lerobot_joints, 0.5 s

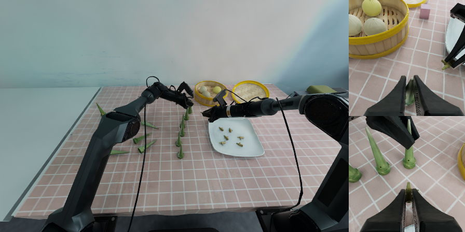R joints 3 117 -64 -85 -36 55, 464 -138 53, 52 61 -59, 76 -65 -1, 7. L joints -21 149 -133 -58 54 81, 529 -64 74, 20 -80 -57, -97 -25 2, 9. Camera 10 49 515, 69 -3 -72, -4 -100 0
{"right_j1.pos": 3.0, "right_j2.pos": 116.6, "right_j3.pos": -64.3, "right_j4.pos": -85.1, "right_j5.pos": -35.9, "right_j6.pos": 54.5, "right_grip.pos": 7, "left_j1.pos": -20.9, "left_j2.pos": 149.1, "left_j3.pos": -133.4, "left_j4.pos": -58.4, "left_j5.pos": 53.5, "left_j6.pos": 80.8, "left_grip.pos": 10}

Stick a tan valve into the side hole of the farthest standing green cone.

{"right_j1.pos": 5.4, "right_j2.pos": 120.7, "right_j3.pos": -69.9, "right_j4.pos": -85.6, "right_j5.pos": -35.2, "right_j6.pos": 57.0, "right_grip.pos": 0, "left_j1.pos": -20.9, "left_j2.pos": 149.1, "left_j3.pos": -133.4, "left_j4.pos": -58.4, "left_j5.pos": 53.5, "left_j6.pos": 80.8, "left_grip.pos": 0}
